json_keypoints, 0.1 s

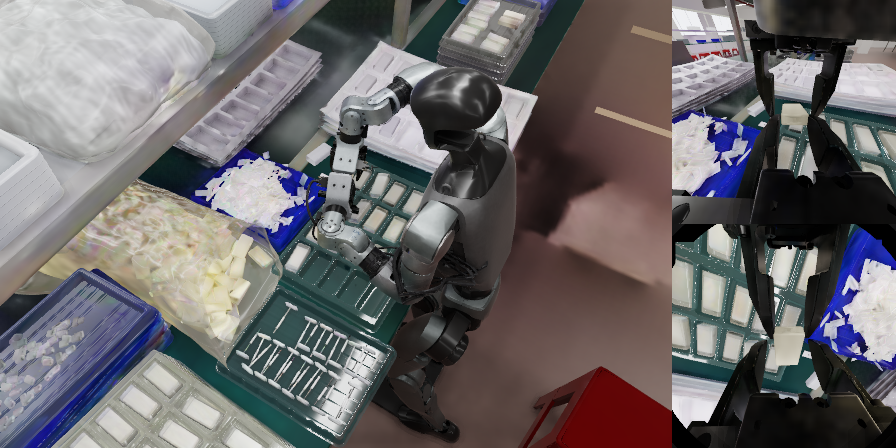R 276 -32 122, -1 16 -99, 93 36 5, 46. L 267 -10 125, 36 -92 -14, -93 -36 -4, 28. Camera -164 703 1070, 32 -51 -80, -84 -54 0
{"right": {"points": [278.2, -51.4, 240.6, 245.8, -43.9, 120.7, 307.2, -19.9, 123.8]}, "left": {"points": [223.5, 100.8, 142.1, 244.6, -18.4, 124.2, 289.3, -1.1, 126.0]}}

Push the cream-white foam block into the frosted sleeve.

{"right": {"points": [278.9, -53.7, 243.1, 246.3, -46.4, 123.1, 308.5, -22.7, 126.1]}, "left": {"points": [223.6, 100.8, 142.1, 257.7, -13.4, 124.8, 276.4, -6.1, 125.6]}}
